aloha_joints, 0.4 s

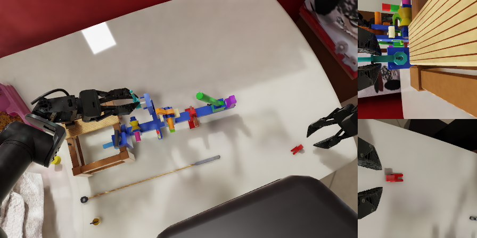R joints 0 -73 45 -62 3 -49 44, 159 -448 55, -14 48 -87, 96 27 -1, 31. L joints -58 39 -99 -56 -128 32 52, 451 69 167, -3 -90 -43, 100 -6 4, 15. Camera 168 29 942, 23 -8 -97, -33 -94 0
[-1.020, 0.687, -1.723, -0.970, -2.231, 0.552, 0.914, 0.16, 0.004, -1.282, 0.793, -1.088, 0.049, -0.852, 0.771, 0.33]

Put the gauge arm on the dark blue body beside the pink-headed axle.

[-1.028, 0.683, -1.730, -0.993, -2.239, 0.534, 0.891, 0.00, 0.004, -1.282, 0.793, -1.088, 0.049, -0.852, 0.771, 0.33]
